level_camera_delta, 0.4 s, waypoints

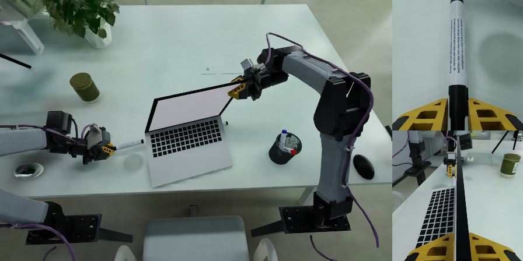R 123 525 462, -95 18 -27, -28 -2 96, 5. L -306 687 318, 71 67 21, 31 -2 -95, 12. Camera 720, 1 86 51, 100 -1 0

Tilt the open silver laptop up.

R498492501507500504495 L500500500500500500488
